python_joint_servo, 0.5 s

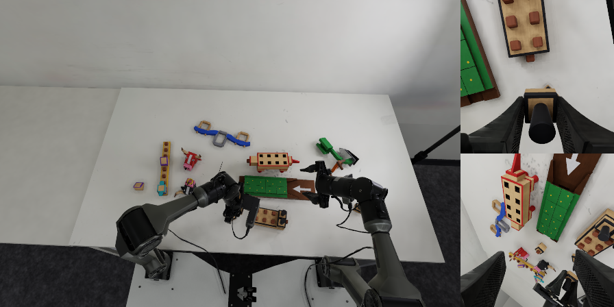R joints -2 62 -50 33 60 62, 248 -197 219, 42 46 -78, -83 -15 -53, 72. L joints -51 94 -65 -10 58 62, 183 23 103, -1 -18 -98, -95 30 -5, 31. Camera -81 34 996, 48 3 -88, 4 -100 -1
right.servo_j([-0.031, 1.082, -0.878, 0.576, 1.049, 1.075])
right.gripper.move(0.072)
left.servo_j([-0.887, 1.640, -1.126, -0.174, 1.008, 1.079])
left.gripper.move(0.031)

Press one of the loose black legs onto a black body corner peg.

right.servo_j([-0.034, 1.077, -0.878, 0.576, 1.049, 1.070])
right.gripper.move(0.071)
left.servo_j([-1.015, 1.796, -1.348, -0.141, 1.089, 0.813])
left.gripper.move(0.000)
